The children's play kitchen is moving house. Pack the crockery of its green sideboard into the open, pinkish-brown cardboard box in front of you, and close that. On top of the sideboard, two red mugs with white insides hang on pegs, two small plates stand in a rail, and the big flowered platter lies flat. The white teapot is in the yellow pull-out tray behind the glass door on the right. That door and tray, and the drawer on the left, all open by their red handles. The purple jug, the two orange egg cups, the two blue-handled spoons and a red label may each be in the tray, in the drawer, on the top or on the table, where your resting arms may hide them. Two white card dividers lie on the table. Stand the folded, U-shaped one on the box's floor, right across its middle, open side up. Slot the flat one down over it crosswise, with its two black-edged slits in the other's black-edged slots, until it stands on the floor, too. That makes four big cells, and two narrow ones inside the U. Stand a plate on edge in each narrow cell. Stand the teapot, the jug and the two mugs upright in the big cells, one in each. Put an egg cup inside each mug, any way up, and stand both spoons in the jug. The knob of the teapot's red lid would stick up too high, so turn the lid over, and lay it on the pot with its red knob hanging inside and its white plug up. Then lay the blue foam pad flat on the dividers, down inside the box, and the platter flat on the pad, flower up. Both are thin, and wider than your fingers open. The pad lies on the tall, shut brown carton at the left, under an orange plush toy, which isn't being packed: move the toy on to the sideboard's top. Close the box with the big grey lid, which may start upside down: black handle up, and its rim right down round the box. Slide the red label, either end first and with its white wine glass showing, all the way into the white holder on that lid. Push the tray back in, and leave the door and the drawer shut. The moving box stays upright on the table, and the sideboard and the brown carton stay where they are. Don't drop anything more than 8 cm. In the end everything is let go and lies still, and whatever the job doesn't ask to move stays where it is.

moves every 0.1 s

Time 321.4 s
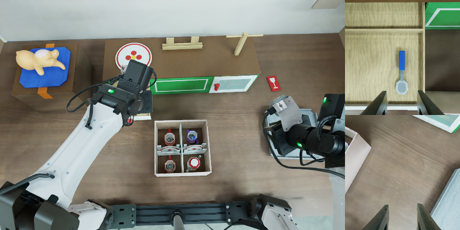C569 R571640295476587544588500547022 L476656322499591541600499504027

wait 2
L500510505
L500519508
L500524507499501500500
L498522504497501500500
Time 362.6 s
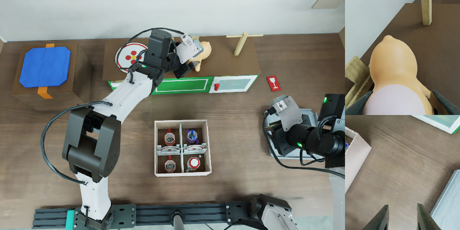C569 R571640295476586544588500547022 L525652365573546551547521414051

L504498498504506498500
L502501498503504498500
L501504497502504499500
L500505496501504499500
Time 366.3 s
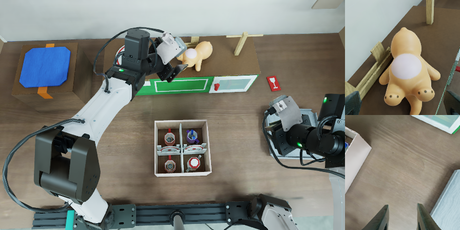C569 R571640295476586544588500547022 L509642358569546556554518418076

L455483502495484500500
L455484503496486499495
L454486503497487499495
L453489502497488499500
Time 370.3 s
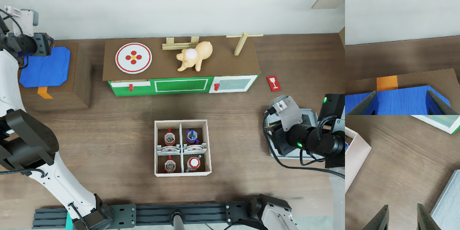C569 R571640295476586544588500547022 L396644375505569572600500493043

L487512507497492499500
L490513507497493499500
L491514507497494499500
L493514508497494500500
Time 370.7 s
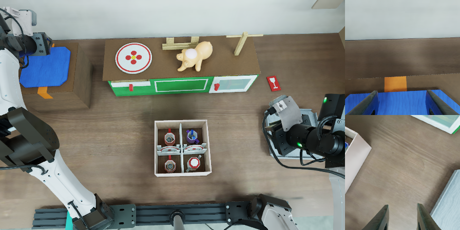C569 R571640295476586544588500547022 L393646376500571571600499500043

L494513507497495500500
L495510506498496500500
L496507505
L497506505
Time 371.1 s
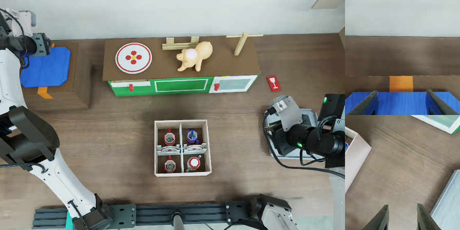C569 R571640295476586544588500547022 L392648376498572570600499504043

L498505505
L498505505
L499506503
L500504502
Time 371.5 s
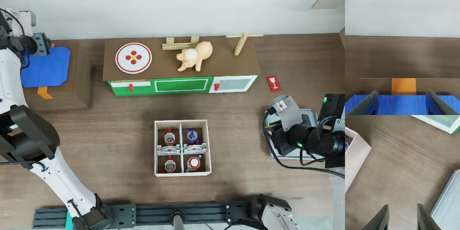C569 R571640295476586544588500547022 L391649377497572569600500505043

L501502501
hold
L502499501
hold
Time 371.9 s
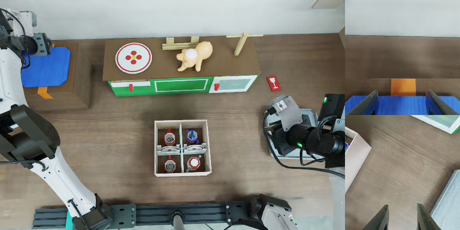C569 R571640295476586544588500547022 L391649377497572569600500505043

hold
hold
hold
L499505509
L499510518
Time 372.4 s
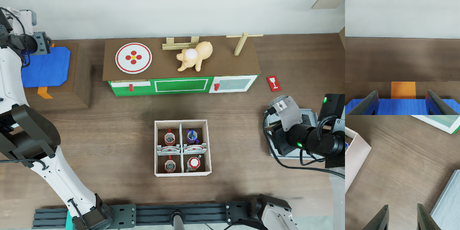C569 R571640295476586544588500547022 L391649379497572570600500505043

L500518517
L501524509
L500515503
L499509499
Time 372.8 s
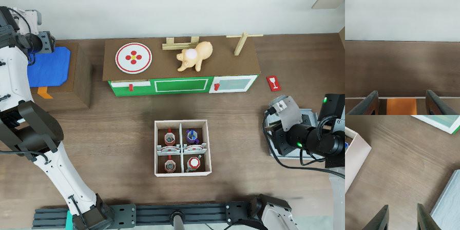C569 R571640295476586544588500547022 L391653383497571570600500504043

L498511491
L497513485
L499508476497499499500
L502507469494500498500
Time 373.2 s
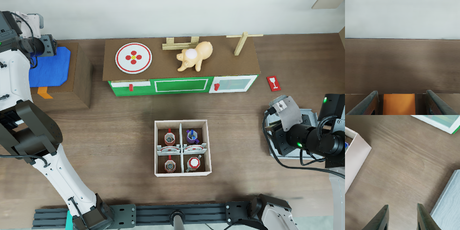C569 R571640295476586544588500547022 L392656381497571570600500504043

L500507465493500499500
L498509462492499499500
L497509460491499499500
L497510460490499499500
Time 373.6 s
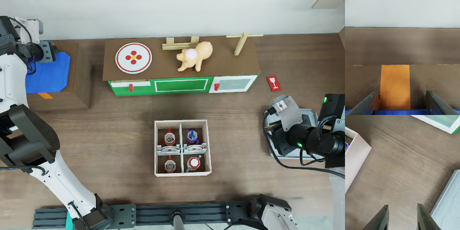C569 R571640295476586544588500547022 L393655373498574567600500504043

L496510460491499499500
L496512458490499499500
L496513457490499499500
L496514459490499499500
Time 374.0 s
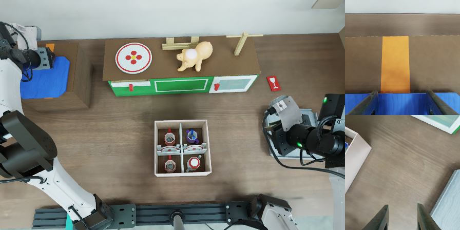C569 R571640295476586544588500547022 L394655365499577563600499503043

L496513466491499500500
L497513475493499500500
L496513480494499500500
L496513481494498499500
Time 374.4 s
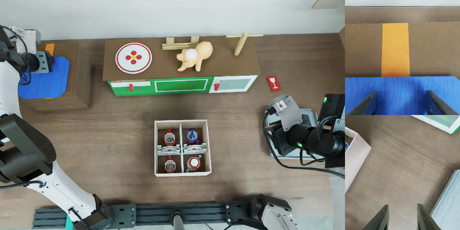C569 R571640295476586544588500547022 L394655362499579562600499503043

L496513482494498499500
L496513482495498499500
L496513482495498499500
L493501491498499501500
L491488501502499503500
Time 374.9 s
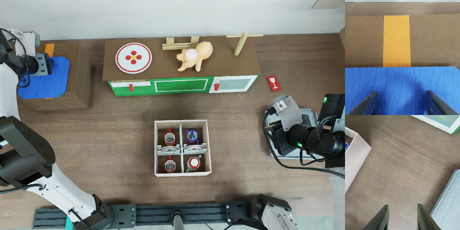C569 R571640295476586544588500547022 L394655359499579561600499503043

L491488503502499503500
L491489503502498503500
L493489505503499503500
L494490505503499502500
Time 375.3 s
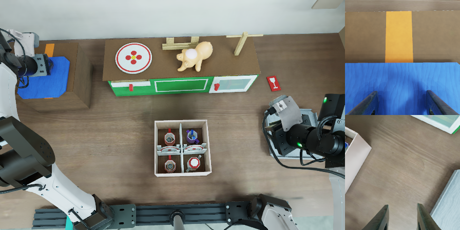C569 R571640295476586544588500547022 L393655358498580560600499504043

L494490505503499502500
L494490505503499502500
L495490505503500502500
L498490506503501502500
L501492506503501501500
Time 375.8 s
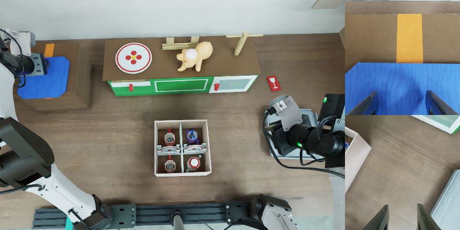C569 R571640295476586544588500547022 L390653358495580560600502506043

L503496505
L503498504
L503498504
L503498504
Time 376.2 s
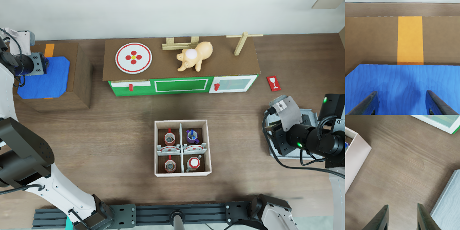C569 R571640295476586544588500547022 L390653358495580560600502506043

L503498503
L502499502
L502499502
L502499501
hold
L505501513502502499500
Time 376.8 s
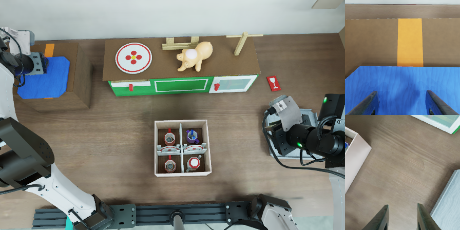C569 R571640295476586544588500547022 L390652359495579561600502506043

L510503525505502498500
L513506533506503497500
L516510533505502495500
L513513526503501495500
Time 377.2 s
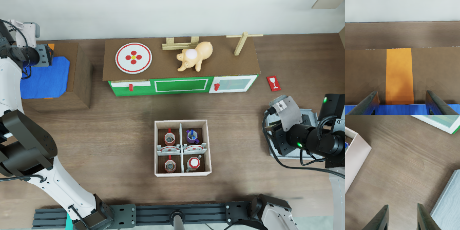C569 R571640295476586544588500547022 L393653369498574567600501502043

L510514520503500496500
L507518510501499497500
L506523502499499497500
L505524496496499496500
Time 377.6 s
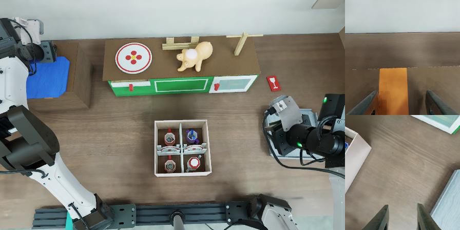C569 R571640295476586544588500547022 L394655374498570571600501502043

L506524493494499496500
L501515489496498497500
L497511484497498498500
L496510478496497498500
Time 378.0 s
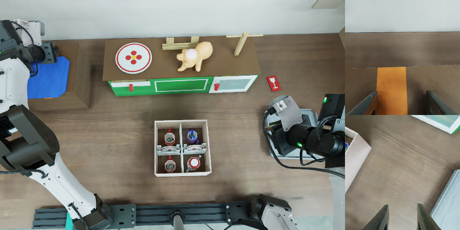C569 R571640295476586544588500547022 L394656374499570572600500502043

L497509472495497498500
L497509466492497499500
L497510462489497499500
L498511460488497499500
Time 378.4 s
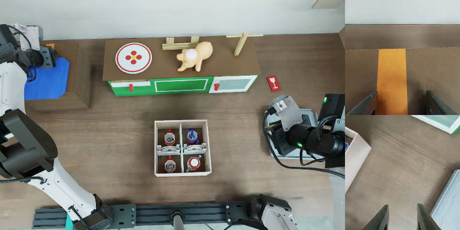C569 R571640295476586544588500547022 L394655368499572569600499502043

L498511460488497500500
L497511466490497500500
L496512474491497500500
L496513479492497500500
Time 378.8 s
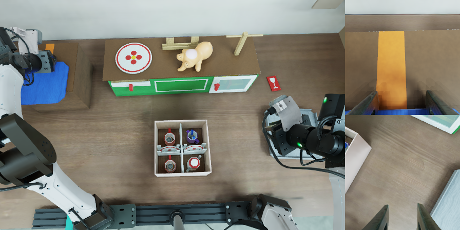C569 R571640295476586544588500547022 L395655364500575566600499502043

L495512481493497500500
L496512481493497500500
L496512481493497500500
L496512484494497500500
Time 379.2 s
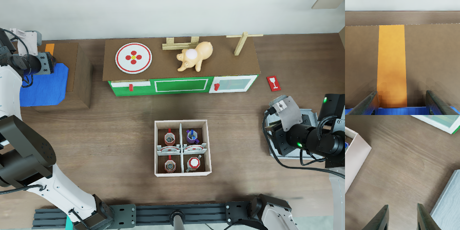C569 R571640295476586544588500547022 L395655361499576565600499502043

L493499495498497502500
L491487503502498503500
L491487504503498503500
L492488505503498503500
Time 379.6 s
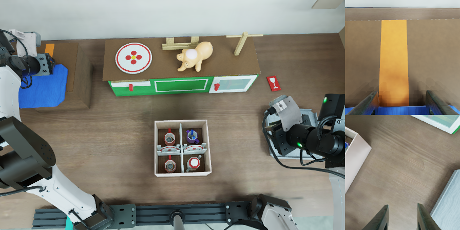C569 R571640295476586544588500547022 L394655360499577564600499503043

L493489505502499503500
L493489505503499503500
L493489505503499503500
L494489506503499503500
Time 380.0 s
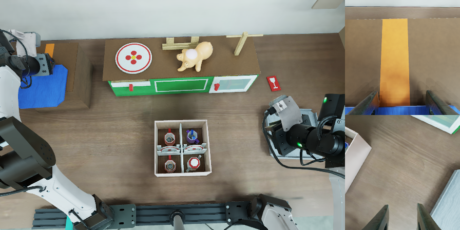C569 R571640295476586544588500547022 L394655360498577564600499504043

L494489506503499503500
L496490506503500502500
L501491507503501500500
L504494506503502499500
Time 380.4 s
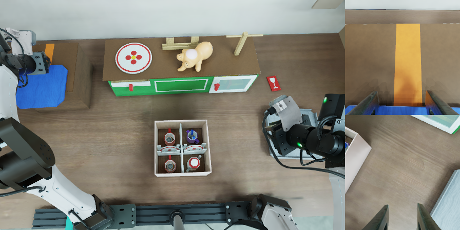C569 R571640295476586544588500547022 L391653360494576564600503506043

L505498505
L506500504
L505500503
L505501503
